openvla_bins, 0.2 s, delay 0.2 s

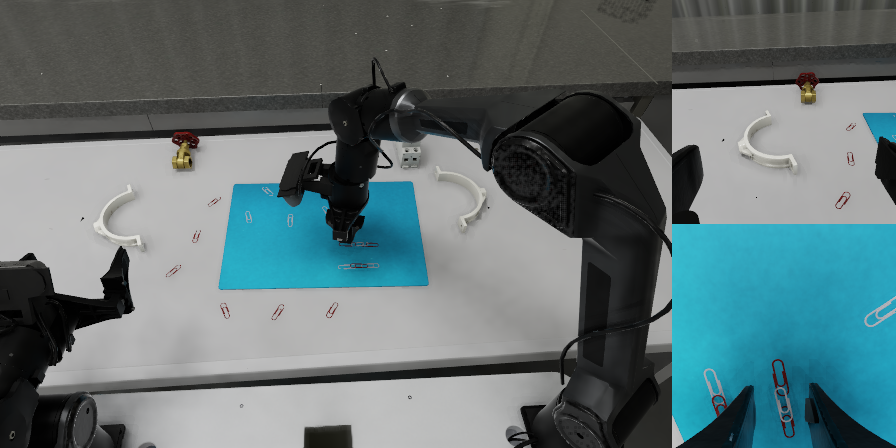R 16 8 719, 0 65 76, 18 -75 64, 26. L -312 47 545, -8 -63 78, 100 -4 7, 100. Camera 596, 0 -64 -76

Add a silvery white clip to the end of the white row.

123 121 137 129 143 148 68 128 128 128 128 128 128 255
